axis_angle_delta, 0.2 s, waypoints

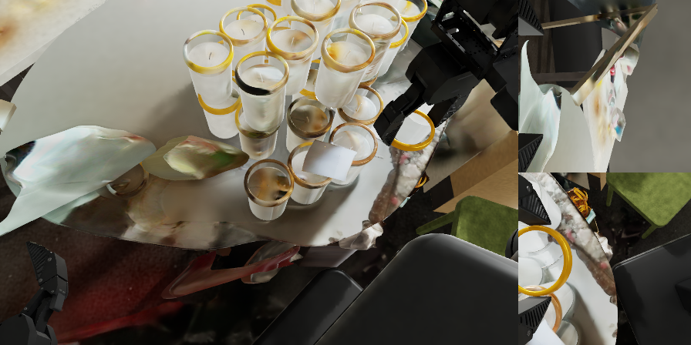R 207 -357 150, -5 2 -100, 37 93 0, 86. L 479 237 173, 95 -15 -27, -16 -99 -1, 108. Camera 159 35 686, 29 -28 -92, -70 -72 0

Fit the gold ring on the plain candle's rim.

right position: 0.5 -1.3 -0.1; rotation: -0.27 -0.96 -0.06 1.6; gripper: 7.5
